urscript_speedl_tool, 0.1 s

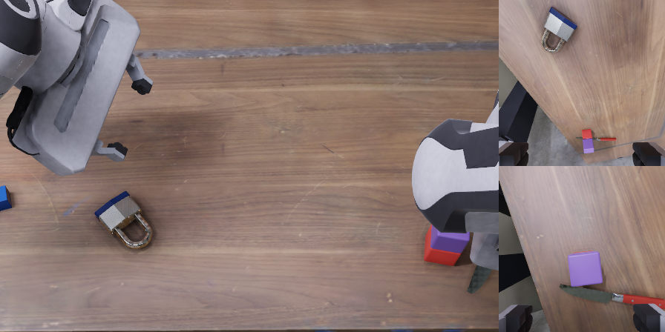R 284 731 386, 1 100 0, 31 0 95, 78. L -138 647 459, 61 79 -9, 25 -9 96, 78. Camera 879, 0 85 52, 100 0 0

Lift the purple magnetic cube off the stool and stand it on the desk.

speedl(in_tool([-0.003, 0.012, 0.021, -0.01, -0.04, -0.22]), a=5) # right
rq_move(0) # right
speedl(in_tool([-0.005, 0.023, 0.020, -0.11, -0.10, -0.20]), a=5) # left
rq_move(1) # left
